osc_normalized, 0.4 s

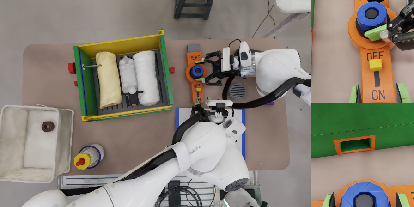R 630 -180 60, 1 89 -46, 100 -2 -1, 68. L 497 -191 100, 70 6 -71, 7 -100 -1, 42. Camera 451 -5 845, 6 1 -100, -2 -100 -1

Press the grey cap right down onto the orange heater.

[-0.035, -0.309, 0.201, -0.025, -0.004, 0.010, -0.58, 0.000, 0.000, 0.000, 0.000, 0.000, 0.000, 0.03]
